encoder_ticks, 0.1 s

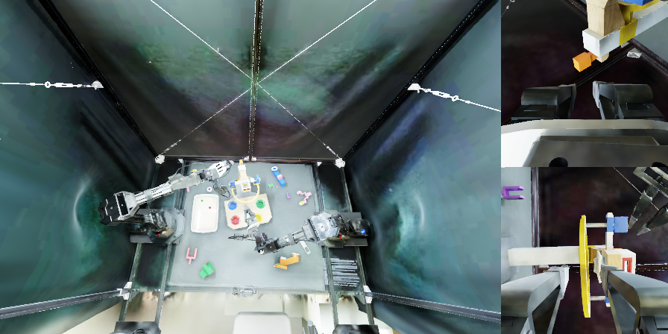R joints 18 30 13 84 -85 -134, 70 23 177, 90 44 1, 0 -3 100, 28. L joints 29 -16 26 28 25 80, 262 102 296, 57 -63 -52, -3 62 -78, 18. Camera -218 19 1240, 44 -2 -90, 1 -100 2
2249,2386,2201,3001,1079,528,28,2376,1861,2347,2371,2331,2958,18

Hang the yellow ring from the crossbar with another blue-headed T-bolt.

2245,2401,2173,2996,1081,501,29,2364,1875,2317,2359,2373,2921,18
